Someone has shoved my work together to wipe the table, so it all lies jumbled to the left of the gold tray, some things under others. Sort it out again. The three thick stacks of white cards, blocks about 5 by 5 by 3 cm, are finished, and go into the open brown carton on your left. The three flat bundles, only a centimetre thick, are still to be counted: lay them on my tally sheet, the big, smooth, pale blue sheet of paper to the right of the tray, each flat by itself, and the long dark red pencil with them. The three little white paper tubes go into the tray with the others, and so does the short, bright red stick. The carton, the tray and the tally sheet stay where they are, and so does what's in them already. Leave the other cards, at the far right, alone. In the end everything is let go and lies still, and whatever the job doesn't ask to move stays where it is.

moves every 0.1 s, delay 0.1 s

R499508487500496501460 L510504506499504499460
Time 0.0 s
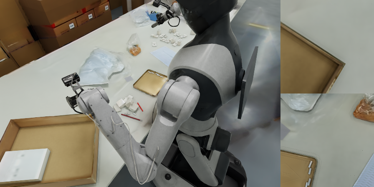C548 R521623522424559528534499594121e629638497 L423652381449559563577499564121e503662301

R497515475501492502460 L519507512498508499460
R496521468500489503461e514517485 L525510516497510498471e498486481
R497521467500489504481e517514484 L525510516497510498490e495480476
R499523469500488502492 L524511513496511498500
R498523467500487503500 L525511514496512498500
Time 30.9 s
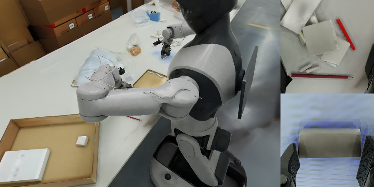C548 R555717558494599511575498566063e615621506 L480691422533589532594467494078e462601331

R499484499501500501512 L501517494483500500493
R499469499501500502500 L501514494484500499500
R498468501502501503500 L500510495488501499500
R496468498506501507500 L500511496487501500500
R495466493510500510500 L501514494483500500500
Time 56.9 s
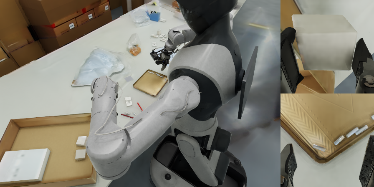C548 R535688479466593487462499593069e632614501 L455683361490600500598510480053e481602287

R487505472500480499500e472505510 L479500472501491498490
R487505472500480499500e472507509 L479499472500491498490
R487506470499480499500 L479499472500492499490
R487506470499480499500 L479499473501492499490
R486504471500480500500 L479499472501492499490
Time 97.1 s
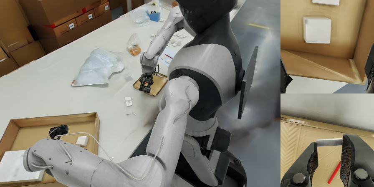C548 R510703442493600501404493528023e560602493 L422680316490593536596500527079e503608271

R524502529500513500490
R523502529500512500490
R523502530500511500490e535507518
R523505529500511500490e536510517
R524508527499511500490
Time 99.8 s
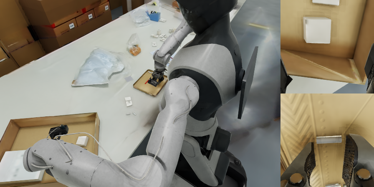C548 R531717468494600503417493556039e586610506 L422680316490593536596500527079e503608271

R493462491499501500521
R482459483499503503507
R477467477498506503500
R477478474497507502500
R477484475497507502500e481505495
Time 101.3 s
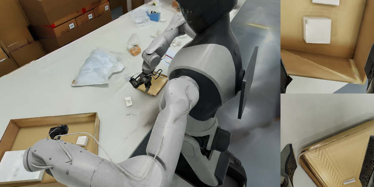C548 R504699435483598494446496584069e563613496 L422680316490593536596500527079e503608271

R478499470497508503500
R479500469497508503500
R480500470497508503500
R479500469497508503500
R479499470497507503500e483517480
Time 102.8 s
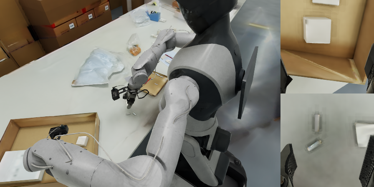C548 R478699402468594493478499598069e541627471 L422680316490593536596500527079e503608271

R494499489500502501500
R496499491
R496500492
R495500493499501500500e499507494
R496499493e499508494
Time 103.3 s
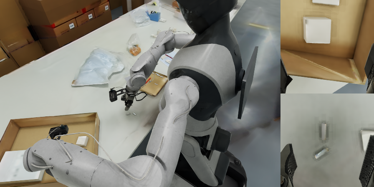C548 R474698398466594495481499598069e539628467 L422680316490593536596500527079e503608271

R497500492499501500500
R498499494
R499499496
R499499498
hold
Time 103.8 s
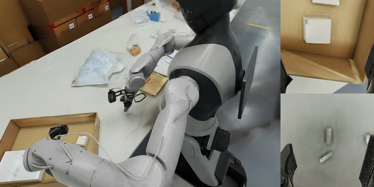C548 R474699397466594494482499598069e539629465 L422680316490593536596500527079e503608271

hold
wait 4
R505510501501501494460
R509520501502501487460
R509523501503500484465
R507521501503500484484
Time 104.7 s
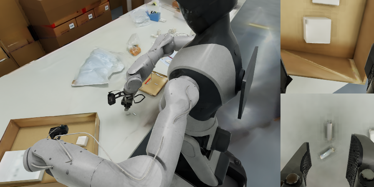C548 R476703397478597496482500598033e537630461 L422680316490593536596500527079e503608271

R505521501503500485494
R503520500503500488500
R502516499502500491500
R502513499501500495500
R501512500
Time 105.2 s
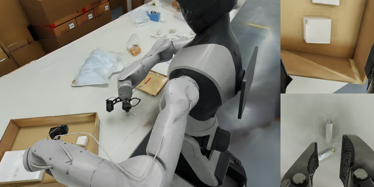C548 R478712397499600500482500598022e534631450 L422680316490593536596500527079e503608271

R501510500
R501509500
R500508500
R500508500e499498498
R500507500e499497498
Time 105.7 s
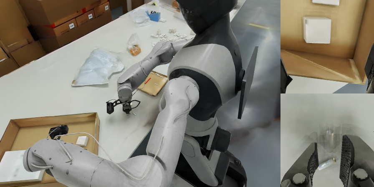C548 R478717397500600500482500598022e535633448 L422680316490593536596500527079e503608271

R500505502
R500502502
hold
hold
hold
R500501500500500500478
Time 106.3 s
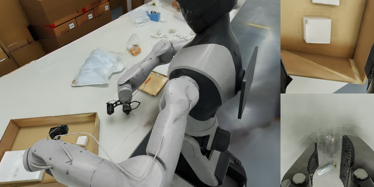C548 R478718397500600500482500598022e534632447 L422680316490593536596500527079e503608271

R500501500500500500478
R500500500500500500489
R500500500500500500495
R500500500500500500495
R500500500500500500495
R500490500
R500480500
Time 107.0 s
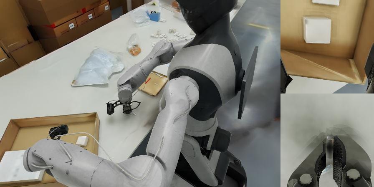C548 R478718397500600500482500598006e534632447 L422680316490593536596500527079e503608271

R499470501
R498466501
R498464501
R498464501
R498478501
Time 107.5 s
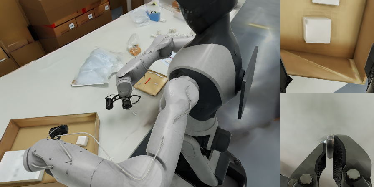C548 R479702397500600500482500598006e533624451 L422680316490593536596500527079e503608271

R498492501
Re499495500
Re499495500
R499499502
hold
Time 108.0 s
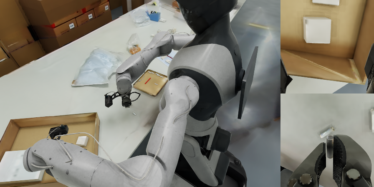C548 R478700397500600500482500598007e533621452 L422680316490593536596500527079e503608271

hold
hold
hold
R508501511
R517502522
R522503531
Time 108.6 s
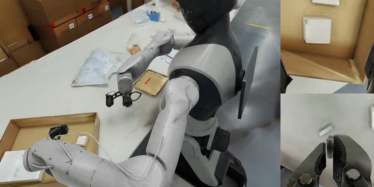C548 R482700400499600500482500598007e534620456 L422680316490593536596500527079e503608271

R522503532
R522503532e514490534
R521503532e515488532
R521502533
R522502532
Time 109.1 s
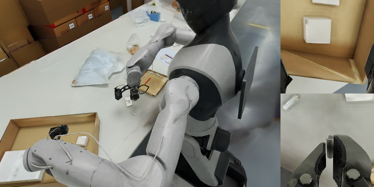C548 R491701413499600500481500598007e540618472 L422680316490593536596500527079e503608271

R522503531
R522503531
R522503531
R522503531
R522503531
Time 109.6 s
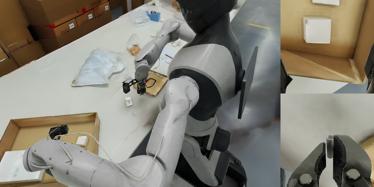C548 R502703427500600500482500598007e550616485 L422680316490593536596500527079e503608271

R522502531e526492523
R522502531e527492522
R523503531
R522506530
R522508530
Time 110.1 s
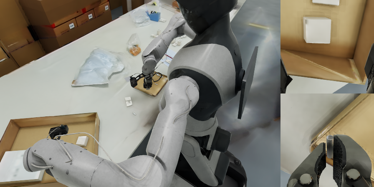C548 R513704441500600500481500598007e563614496 L422680316490593536596500527079e503608271

R514506518
R511509514
R510513513
R512515515
R508509508
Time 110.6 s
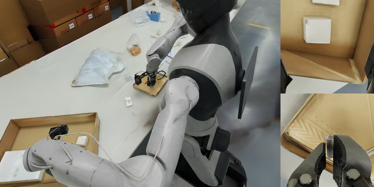C548 R520709450499600500482499598007e571614501 L422680316490593536596500527079e503608271

R504509505
R503511503
R504512504
R503509503
R502508503
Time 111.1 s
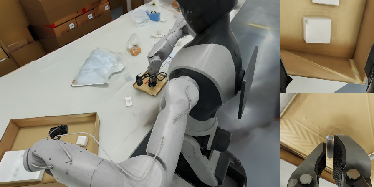C548 R522714452499600500482500598007e573616502 L422680316490593536596500527079e503608271

R502508502
R502508503
R502507503
R502505502
R501503501
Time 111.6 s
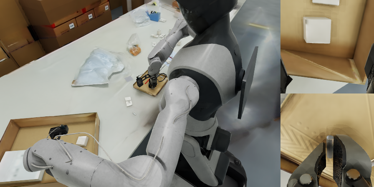C548 R522717453499600500482500598007e573618502 L422680316490593536596500527079e503608271

R500502501
hold
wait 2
R501500501500500500540
R500499501500500500540
R497479495500500500540
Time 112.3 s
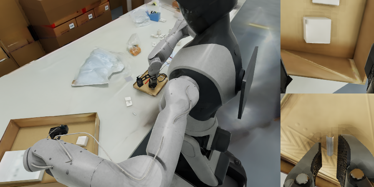C548 R522717453500600500482500598025e573617501 L422680316490593536596500527079e503608271

R493459489500499501535
R483458479499494505522
R479468472499491506510
R481478468499490505500
R481483468499489505500
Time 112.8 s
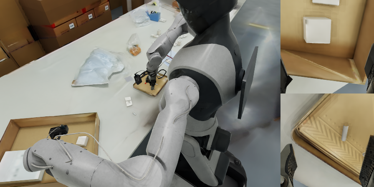C548 R517703445495600499475500597069e570612500 L422680316490593536596500527079e503608271

R481490468498489505500e481506489
R480493468498489505500e482509489
R482497467497490505500
R481499466497489505500
R481500467497489505500
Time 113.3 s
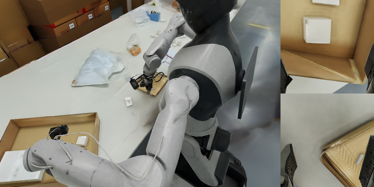C548 R507699429487599494457500590069e560614494 L422680316490593536596500527079e503608271

R481499467497489505500
R481499467497489505500
R481499467497489505500
R481499467497489504500
R481499466497489504500e485512483
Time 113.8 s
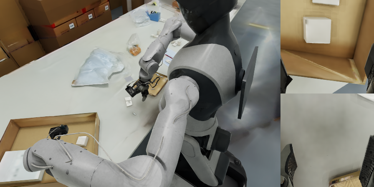C548 R498699414480597485440500580069e552616487 L422680316490593536596500527079e503608271

R482500469497491504500e487513484
R487500473496493502500
R488499479497495502500
R492499488499497502500
R495500489499498501500
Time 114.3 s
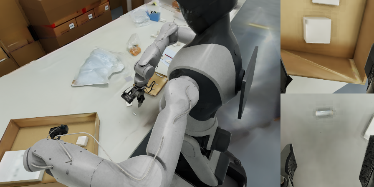C548 R490698401477595478430500572069e546620480 L422680316490593536596500527079e503608271

R494500489499498501500
R494499489499497501500
R495499491
R496499492
R496499492499498501500
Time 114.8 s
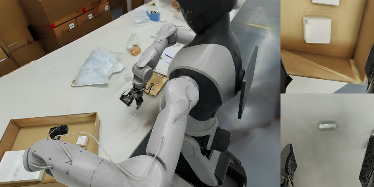C548 R488699397477594476428500569069e544621477 L422680316490593536596500527079e503608271

R496499493
R496499494
R497499494499499500500
R499499496
hold
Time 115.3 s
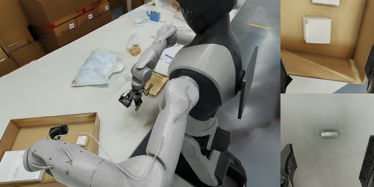C548 R486699394477594475426500567069e543621475 L422680316490593536596500527079e503608271

hold
hold
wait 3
R503510502505500496473
R506519506510500491473
R506523506512499489482
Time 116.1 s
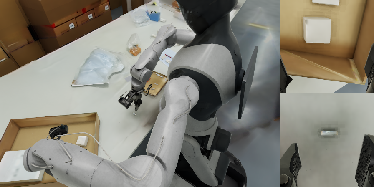C548 R487701395481596479426500568053e541621472 L422680316490593536596500527079e503608271

R504522504512499489500
R504522503512500490500
R503520501510500492500
R502516501508500494500
R501513500504500497500
